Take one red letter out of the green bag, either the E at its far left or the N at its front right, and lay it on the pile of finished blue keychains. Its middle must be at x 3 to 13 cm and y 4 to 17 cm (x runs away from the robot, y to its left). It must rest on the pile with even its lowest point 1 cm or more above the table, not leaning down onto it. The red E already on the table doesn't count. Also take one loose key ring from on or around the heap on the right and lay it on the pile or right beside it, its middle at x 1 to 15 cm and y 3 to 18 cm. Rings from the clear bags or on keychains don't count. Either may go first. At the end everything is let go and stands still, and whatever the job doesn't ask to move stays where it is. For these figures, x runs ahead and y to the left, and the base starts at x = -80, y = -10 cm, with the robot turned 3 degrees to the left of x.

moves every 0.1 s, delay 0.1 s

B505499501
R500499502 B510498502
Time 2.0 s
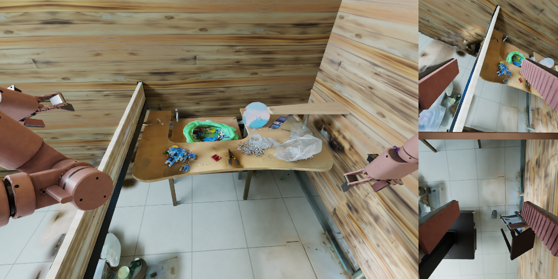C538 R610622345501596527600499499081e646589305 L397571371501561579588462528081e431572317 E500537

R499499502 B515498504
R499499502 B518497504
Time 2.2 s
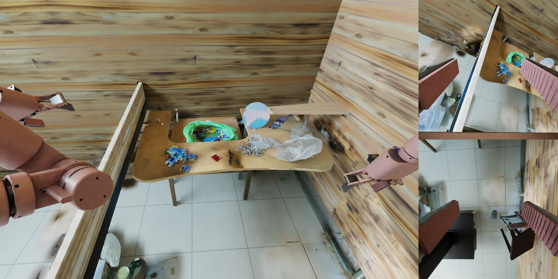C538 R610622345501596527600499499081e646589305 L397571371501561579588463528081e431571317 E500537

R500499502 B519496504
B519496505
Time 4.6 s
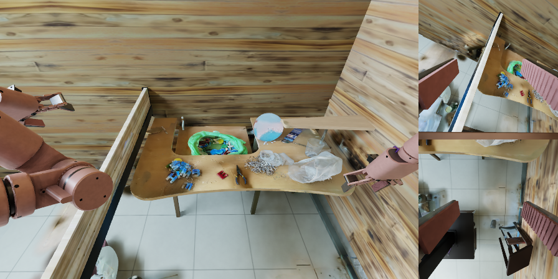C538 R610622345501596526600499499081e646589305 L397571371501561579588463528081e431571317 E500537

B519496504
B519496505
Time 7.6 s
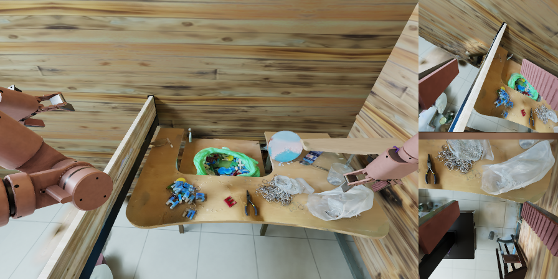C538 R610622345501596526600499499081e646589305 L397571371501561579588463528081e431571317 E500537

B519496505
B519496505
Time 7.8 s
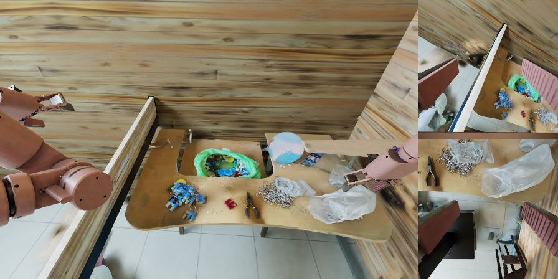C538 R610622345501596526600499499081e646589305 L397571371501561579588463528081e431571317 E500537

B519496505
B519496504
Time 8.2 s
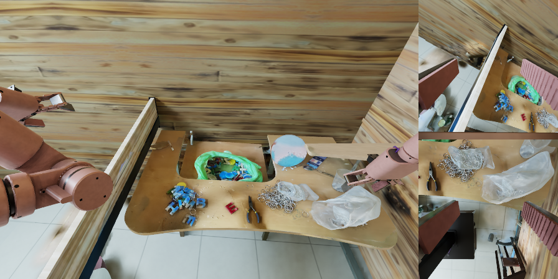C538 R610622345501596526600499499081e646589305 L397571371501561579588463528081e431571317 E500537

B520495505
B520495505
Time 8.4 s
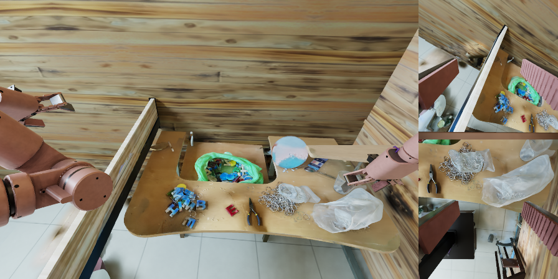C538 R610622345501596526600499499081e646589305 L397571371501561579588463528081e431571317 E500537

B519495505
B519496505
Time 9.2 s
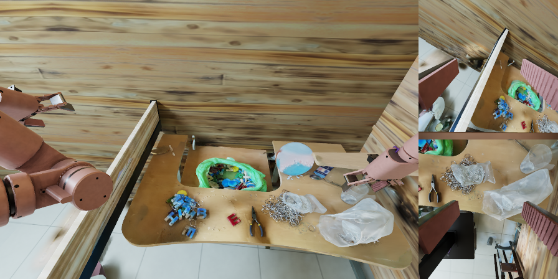C538 R610622345501596526600499499081e646589305 L397571371501561579588463528081e431572317 E500537

B520496505
B520496505
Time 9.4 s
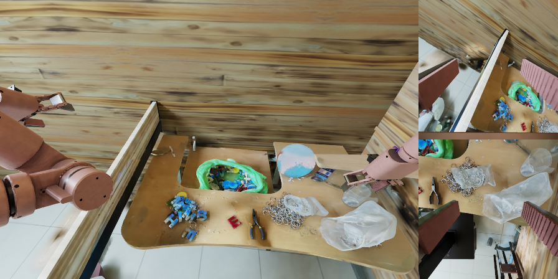C538 R610622345501596526600499499081e646589305 L397571371501561579588463528081e431572317 E500537

B519496505
B519496504
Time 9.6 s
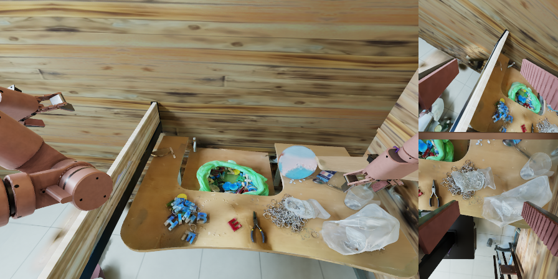C538 R610622345501596526600499499081e646589305 L397571371501561579588463528081e431572317 E500537

B519496504
B519496505
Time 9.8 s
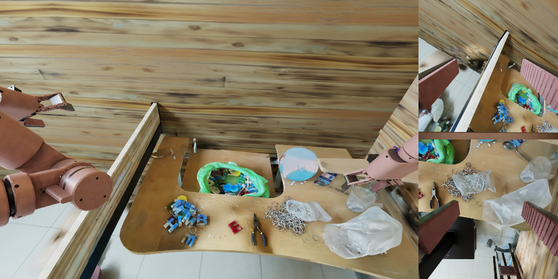C538 R610622345501596526600499499081e646589305 L397571371501561579588463528081e431572317 E500537

B520496505
B520496505
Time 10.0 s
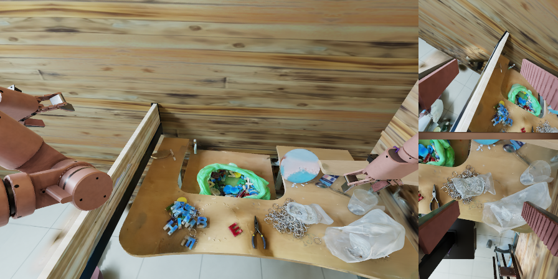C538 R610622345501596526600499499081e646589305 L397571371501561579588463528081e431572317 E500537

B520497505
B519497505
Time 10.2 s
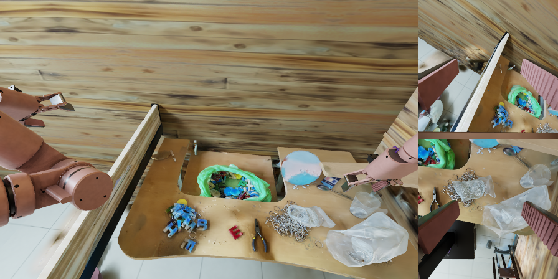C538 R610622345501596526600499499081e646589305 L397571371501561579588463528081e431572317 E500537

B519497505
B519497505
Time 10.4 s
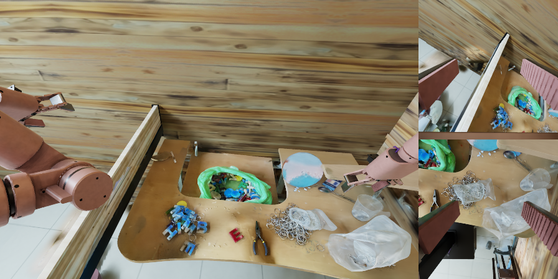C538 R610622345501596526600499499081e646589305 L397571371501561579588463528081e431572317 E500537

B519497505
B520497505
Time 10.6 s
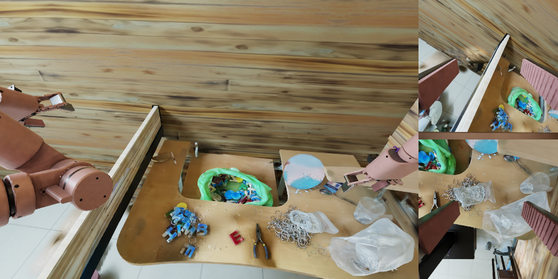C538 R610622345501596526600499499081e646589305 L397571371501561579588463528081e431572317 E500537

B520497505
B520498505
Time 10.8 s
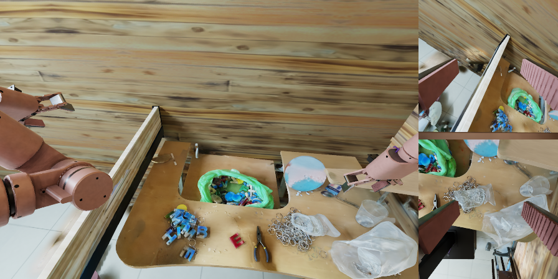C538 R610622345501596526600499499081e646589305 L397571371501561579588463528081e431572317 E500537

B520498505
B520498505
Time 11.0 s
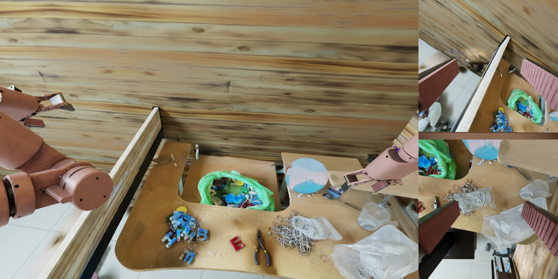C538 R610622345501596526600499499081e646589305 L397571371501561579588463528081e431572317 E500537

B520498505
B520498505
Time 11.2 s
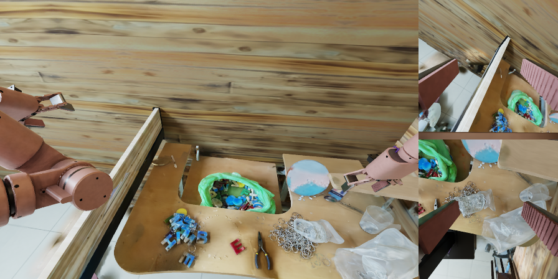C538 R610622345501596526600499499081e646589305 L397571371501561579588463528081e431572317 E500537

B520498505
B520498505
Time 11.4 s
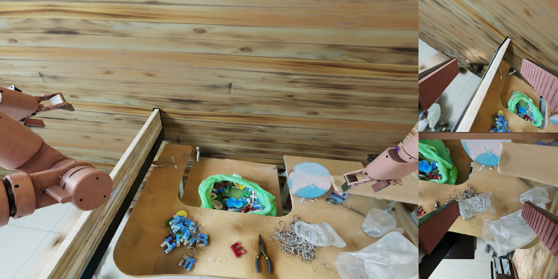C538 R610622345501596526600499499081e646589305 L397571371501561579588463528081e431572317 E500537

B519498505
B519498505
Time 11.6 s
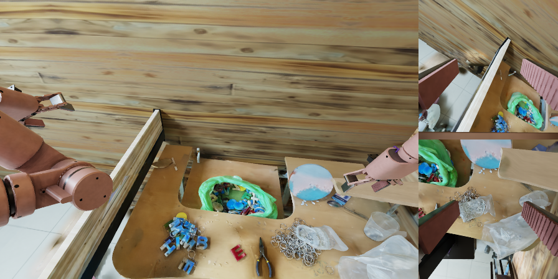C538 R610622345501596526600499499081e646589305 L397571371501561579588463528081e431572317 E500537

B519498505
B520499505
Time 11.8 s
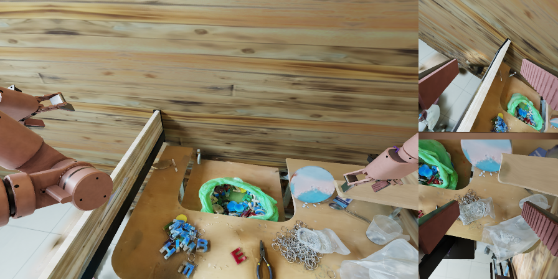C538 R610622345501596526600499499081e646589305 L397571371501561579588463528081e431572317 E500537

B520499505
B520499504
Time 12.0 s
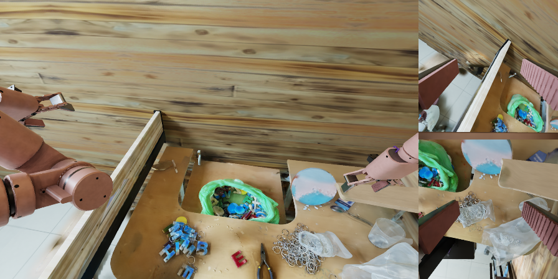C538 R610622345501596526600499499081e646589305 L397571371501561579588463528081e431572317 E500537

B520498505
B520498505
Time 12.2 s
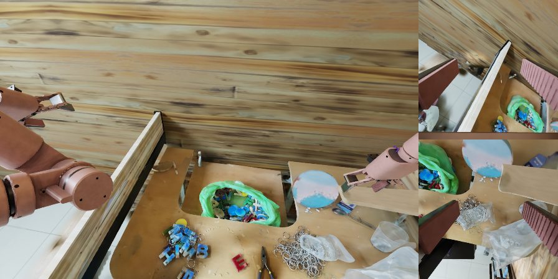C538 R610622345501596526600499499081e646589305 L397571371501561579588463528081e431572317 E500537

B520498505
B520498505
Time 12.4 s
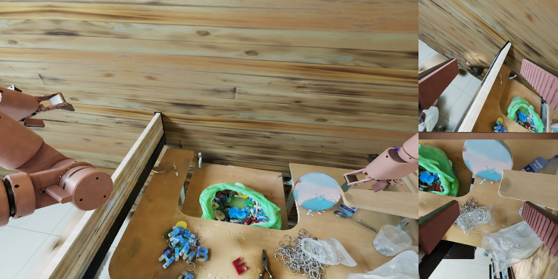C538 R610622345501596526600499499081e646589305 L397571371501561579588463528081e431572317 E500537

B515499504
B510500502
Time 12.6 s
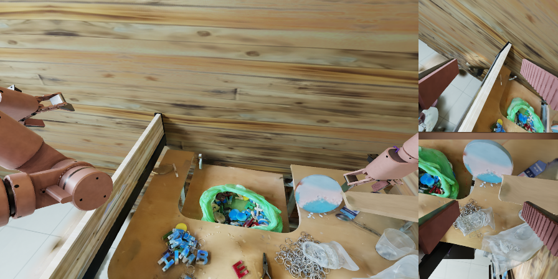C538 R610622345501596526600499499081e646589305 L397571371501561579588463528081e431572317 E500537

B505500501
hold
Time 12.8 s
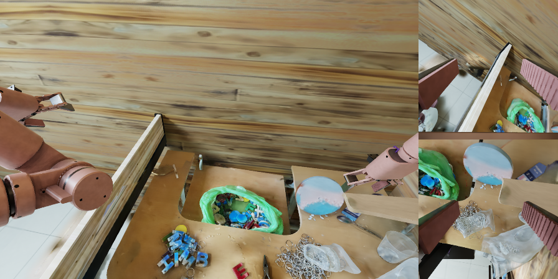C538 R610622345501596526600499499081e646589305 L397571371501561579588463528081e431572317 E500537

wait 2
R498501500500499500500e499500500
R492505500499495500500e497502501
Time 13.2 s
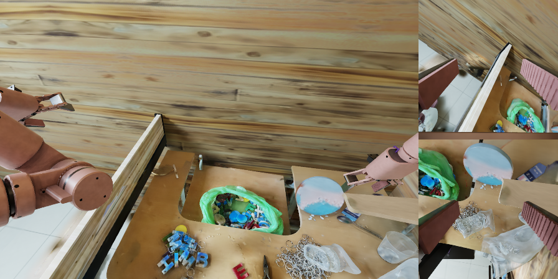C538 R610622345501596526600499499081e646589305 L397571371501561579588463528081e431572317 E500537

R483511500497489500500e494504501
R475516499496484500500e491505502
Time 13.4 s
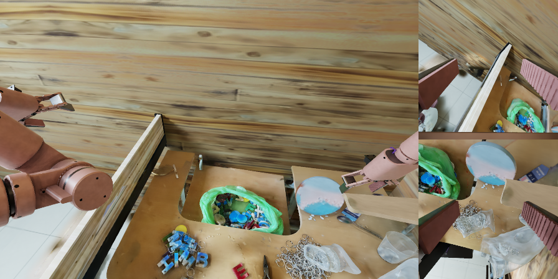C538 R608623345500597525600499506081e646590305 L397571371501561579588463528081e431572317 E500537

R469520497495480500500e488507502
R464524495495477500500e486508503
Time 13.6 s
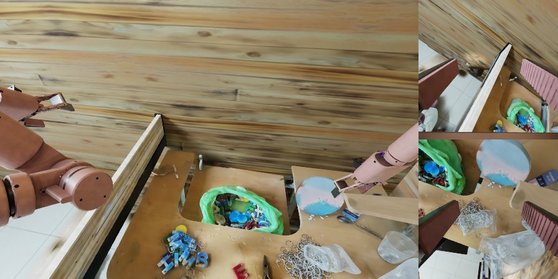C538 R602627345496598522598499520081e643591305 L397571371501561579588463528081e431572317 E500537

R460528493495474499500e484508503
R458531490495471499500e482507504
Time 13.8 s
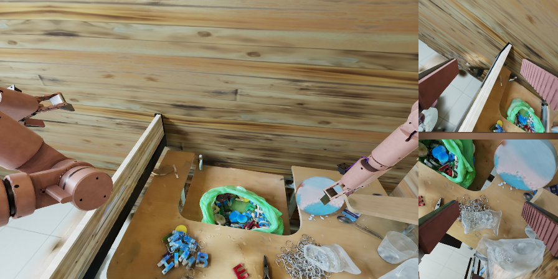C538 R593633344493598517592500538081e640593306 L397571371501561579588463528081e431572317 E500537

R456534486495468499500e482507503
R457536483496467498500e481506504
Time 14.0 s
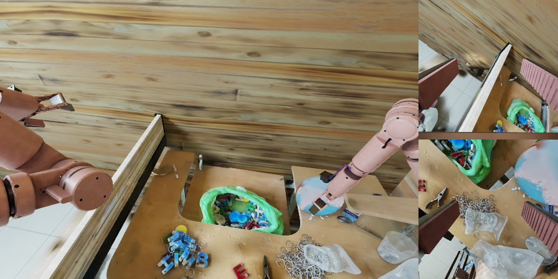C538 R586638342491599513584501554081e638594306 L397571371501561579588463528081e431572317 E500537

R459537479497466497500e480505504
R462537477497466497500e480504504
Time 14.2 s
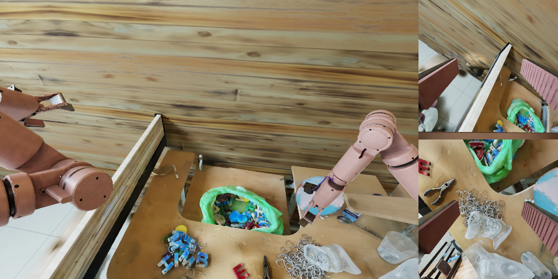C538 R574648338489599506562502578081e633596307 L397571371501561579588463528081e431572317 E500537

R466537476498466497500e482504503
R472536475500466496500e483503503
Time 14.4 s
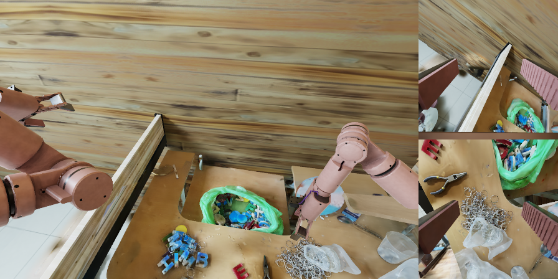C538 R568655334490599502545502589081e629597308 L397571371501561579588463528081e431572317 E500537

R478535476500468496500e485501503
R483532478500470496500e486500503
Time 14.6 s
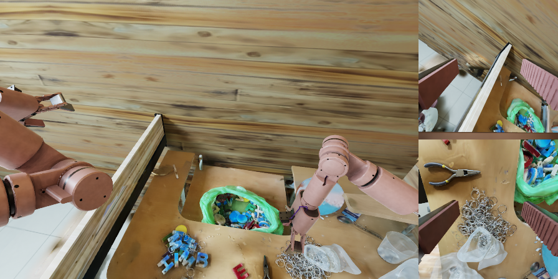C538 R560665328493600499513502599081e625597309 L397571371501561579588463528081e431572317 E500537

R488528480501472496500e488500502
R492524483501476497500e490500502
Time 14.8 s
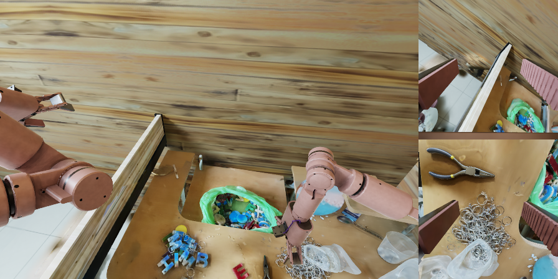C538 R557671323496600499491501600081e622597309 L397571371501561579588463528081e431572317 E500537

R495520488501481498500e493500502
R497514492501486498500e494499502
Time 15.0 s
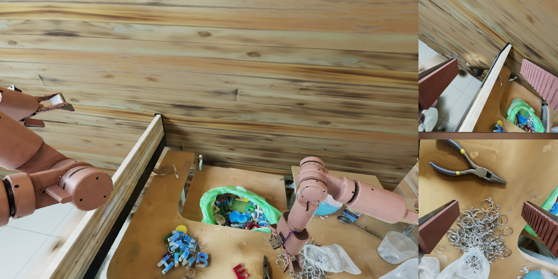C538 R555676320498600499473501596081e620597310 L397571371501561579588463528081e431572317 E500537

R499507495500493498500e495499501
R499502498e498500500
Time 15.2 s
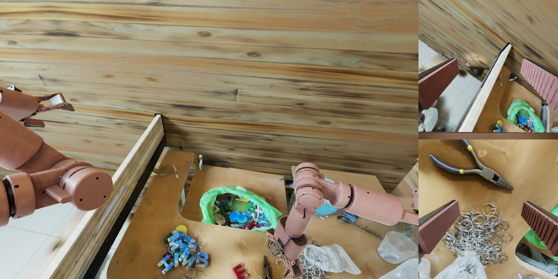C538 R555679318500600499465501594081e619597310 L397571371501561579588463528081e431572317 E500537

hold
hold
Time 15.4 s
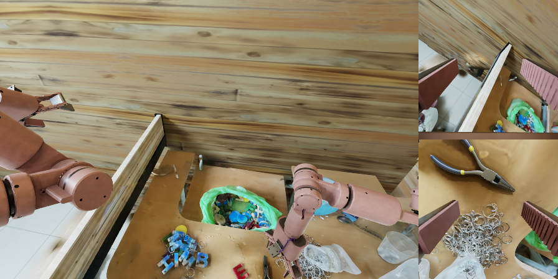C538 R555679318500600499464501593081e618597310 L397571371501561579588463528081e431572317 E500537

hold
hold
R501502500500499500460
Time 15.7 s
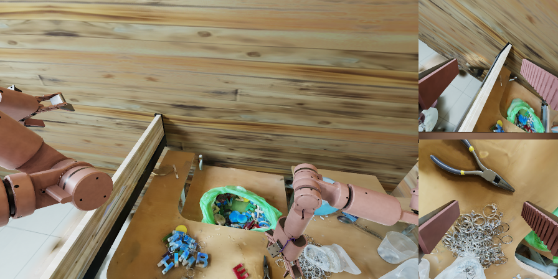C538 R555679318500600499464501593081e618597310 L397571371501561579588463528081e431572317 E500537

R502503501500499500460
R502502501500500500462
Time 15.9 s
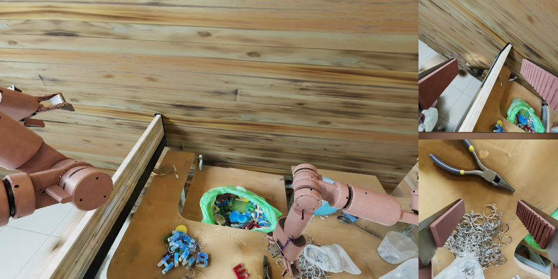C538 R555679318500600499464501593071e618597310 L397571371501561579588463528081e431572317 E500537

R501502500500500500481
R501502500500500500495
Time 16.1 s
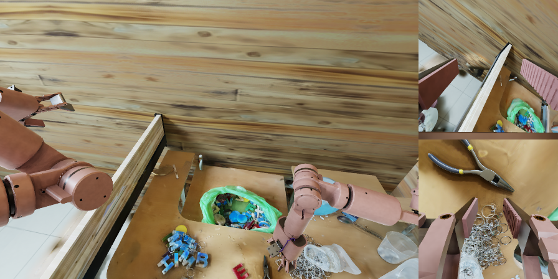C538 R555680318500600499463501593035e618597310 L397571371501561579588463528081e431572317 E500537

R502502500
R502502500
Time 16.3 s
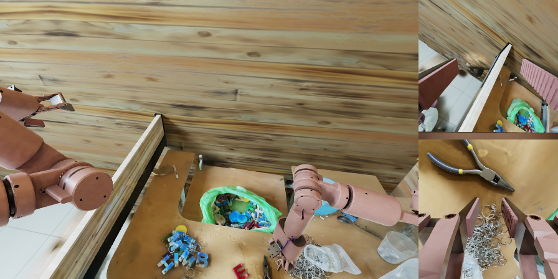C538 R555680318500600499463500593032e619597310 L397571371501561579588463528081e431572317 E500537

R501502500
R501502500
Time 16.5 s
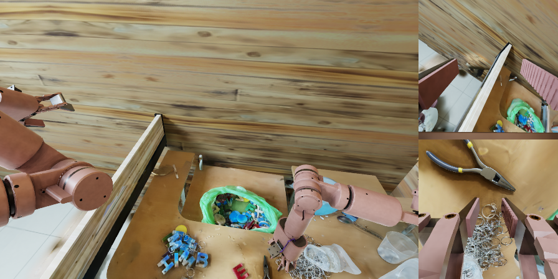C538 R555681319500600499463500593032e619597310 L397571371501561579588463528081e431572317 E500537

R502502500
R502502500
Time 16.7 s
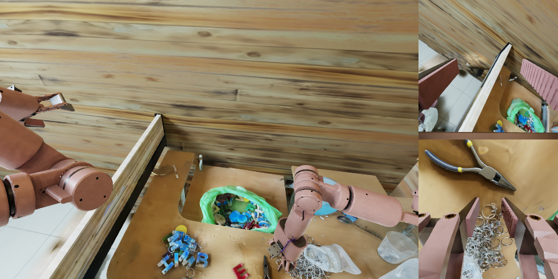C538 R555681319500600499463500593032e619598310 L397571371501561579588463528081e431572317 E500537

R501502500
R501502500
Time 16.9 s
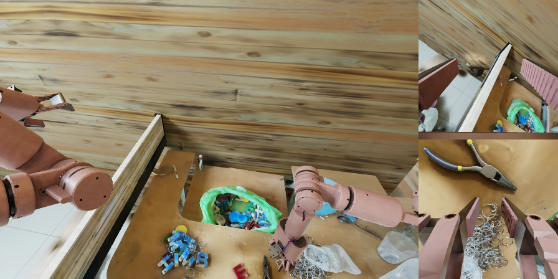C538 R556681319500600499463500593032e619598309 L397571371501561579588463528081e431572317 E500537

R501502500
hold
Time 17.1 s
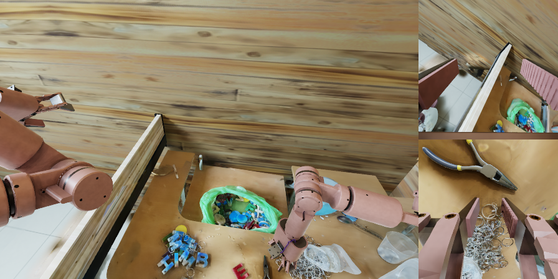C538 R556682319500600499463500593032e619598309 L397571371501561579588463528081e431572317 E500537

hold
hold
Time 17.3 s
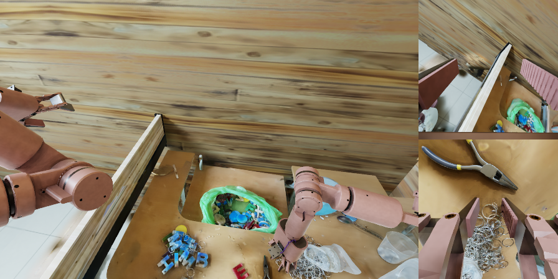C538 R556682319500600499463500593032e620598309 L397571371501561579588463528081e431572317 E500537

hold
R503503501
R506506501
R506505501
